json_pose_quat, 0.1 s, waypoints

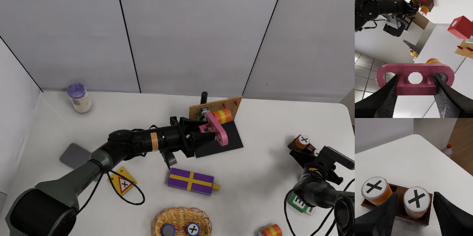R 419 -430 60, 69 -47 -55, -56 -83 1, 52. L 397 -49 256, 28 -95 -15, 81 31 -49, 48. Camera 76 8 942, 46 3 -89, 5 -100 -1
{"right": {"position": [0.419, -0.430, 0.060], "rotation": [0.143, 0.843, -0.256, 0.451], "gripper": 0.052}, "left": {"position": [0.397, -0.049, 0.256], "rotation": [0.404, 0.282, 0.702, -0.514], "gripper": 0.048}}

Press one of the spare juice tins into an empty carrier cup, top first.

{"right": {"position": [0.392, -0.409, 0.103], "rotation": [0.107, 0.846, -0.277, 0.443], "gripper": 0.053}, "left": {"position": [0.397, -0.050, 0.256], "rotation": [0.404, 0.282, 0.704, -0.512], "gripper": 0.003}}
